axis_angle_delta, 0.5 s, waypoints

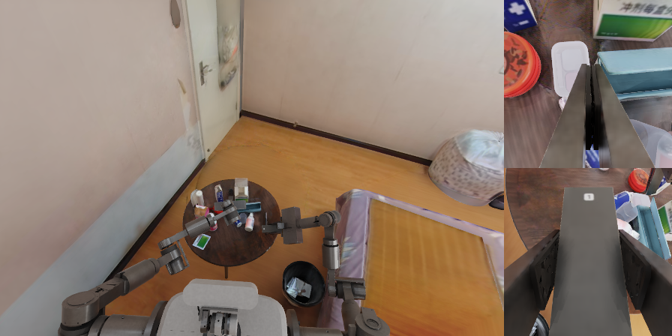R 532 -163 737, 22 66 -71, 93 8 36, 37. L 718 60 645, 54 -2 -84, 10 -99 9, 0. Camera -114 -56 1858, 69 1 -72, 5 -100 3

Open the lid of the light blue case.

right position: -1.6 -0.3 0.3; rotation: -0.10 -0.41 0.91 3.8; gripper: 2.6
left position: 0.0 0.0 0.0
